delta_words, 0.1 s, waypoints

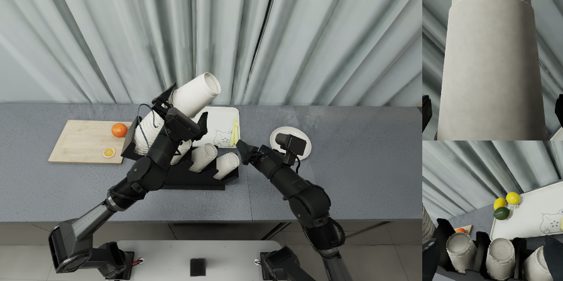R 129 514 328, -40 34 85, 81 56 17, 86. L -48 429 412, 34 -9 93, 70 68 -19, 106. Camera 883, 2 83 56, 100 -3 0

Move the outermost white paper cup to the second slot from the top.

R near 1 tipaway 0 L up 3 near 1 cw 1
